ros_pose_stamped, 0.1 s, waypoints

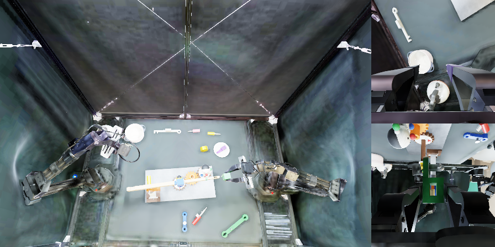R -5 -211 224, -13 87 -47, -99 -15 -1, 28. L 141 317 265, 24 -25 -94, -85 41 -32, 43. Camera -232 12 1256, 45 -1 -90, 1 -100 2
right_pose: {position: {x: -0.0051, y: -0.2111, z: 0.2243}, orientation: {x: -0.652, y: 0.557, z: 0.389, w: 0.336}}
right_gripper: {position: 0.0275}
left_pose: {position: {x: 0.1406, y: 0.3166, z: 0.2652}, orientation: {x: -0.517, y: 0.838, z: -0.170, w: 0.038}}
left_gripper: {position: 0.0434}

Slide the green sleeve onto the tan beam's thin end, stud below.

right_pose: {position: {x: -0.0052, y: -0.2011, z: 0.2303}, orientation: {x: -0.648, y: 0.559, z: 0.393, w: 0.336}}
right_gripper: {position: 0.0000}
left_pose: {position: {x: 0.1402, y: 0.3171, z: 0.2649}, orientation: {x: -0.520, y: 0.837, z: -0.168, w: 0.036}}
left_gripper: {position: 0.0444}
